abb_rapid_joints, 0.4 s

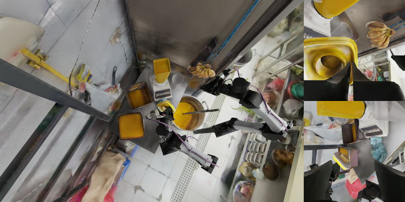R joints 30 69 82 -39 -6 62, 285 -7 362, 72 54 -43, -6 -58 -81, 82. L joints 39 40 41 -15 62 -39, 246 225 297, 91 -39 -11, -17 -61 78, 4. Camera 98 386 1156, 25 -7 -96, -30 -95 -1
T_ROB_R: MoveAbsJ [30.0,68.9,81.7,-38.7,-5.8,62.0], vmax, fine, tool0;
T_ROB_R: g_MoveTo 82.5;
T_ROB_L: MoveAbsJ [39.3,40.3,41.1,-14.8,62.2,-38.9], vmax, fine, tool0;
T_ROB_L: g_MoveTo 3.7;

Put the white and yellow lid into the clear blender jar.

T_ROB_R: MoveAbsJ [36.8,72.0,80.1,-29.4,-2.6,75.4], vmax, fine, tool0;
T_ROB_R: g_MoveTo 77.8;
T_ROB_L: MoveAbsJ [33.7,37.8,36.1,10.2,58.4,-68.5], vmax, fine, tool0;
T_ROB_L: g_MoveTo 0.0;
